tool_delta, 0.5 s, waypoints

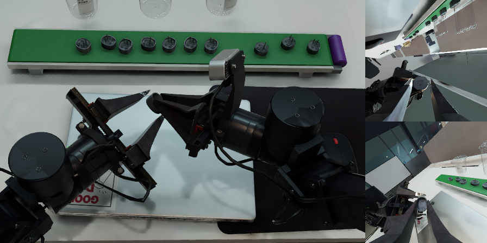R 2 540 330, -90 8 43, 41 53 74, 23. L -17 548 327, 69 3 73, -66 -38 65, 38. Camera 724, 4 87 49, 100 -5 0

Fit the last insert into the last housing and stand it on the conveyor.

R497501498500498498477 L504499469500500500503
